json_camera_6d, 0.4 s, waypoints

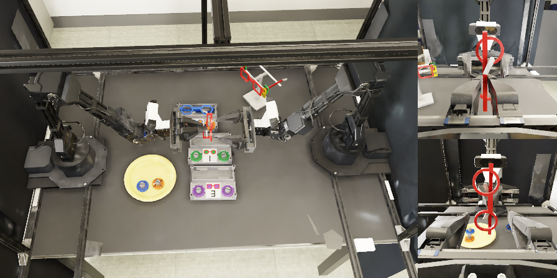R 38 -33 1145, -98 -4 -17, -5 -86 51, 62. L -18 -37 1138, 99 -12 -10, 5 85 -53, 6. Camera 1175, 0 -52 -86
{"right": {"position": [0.038, -0.033, 1.145], "rotation": [0.171, -0.513, -0.841, -0.051, -0.857, 0.512], "gripper": 0.062}, "left": {"position": [-0.018, -0.037, 1.138], "rotation": [-0.147, -0.516, -0.843, 0.047, 0.848, -0.528], "gripper": 0.006}}

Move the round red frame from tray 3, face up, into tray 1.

{"right": {"position": [0.012, -0.039, 1.135], "rotation": [0.176, -0.511, -0.842, -0.051, -0.859, 0.510], "gripper": 0.063}, "left": {"position": [-0.018, -0.036, 1.139], "rotation": [-0.147, -0.517, -0.844, 0.047, 0.848, -0.528], "gripper": 0.000}}
